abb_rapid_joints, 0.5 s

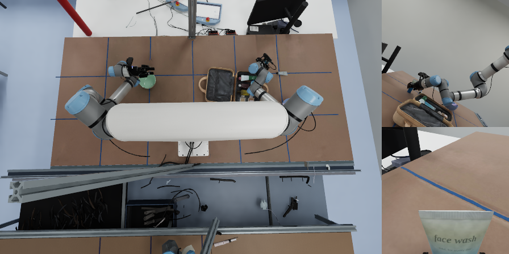R joints 52 -75 75 -67 73 100, 678 -668 41, 45 -62 -64, -81 -59 0, 61. L joints -56 -121 -52 -249 -125 -77, 499 298 296, -1 -100 0, -87 1 50, 57. Camera -175 29 1620, 18 0 -98, -3 -100 0
T_ROB_R: MoveAbsJ [51.7,-75.0,75.4,-67.3,72.7,99.9], vmax, fine, tool0;
T_ROB_R: g_MoveTo 61.0;
T_ROB_L: MoveAbsJ [-55.9,-121.4,-52.4,-249.4,-125.4,-76.5], vmax, fine, tool0;
T_ROB_L: g_MoveTo 56.6;

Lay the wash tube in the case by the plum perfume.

T_ROB_R: MoveAbsJ [51.7,-74.9,75.1,-67.0,72.7,99.9], vmax, fine, tool0;
T_ROB_R: g_MoveTo 21.4;
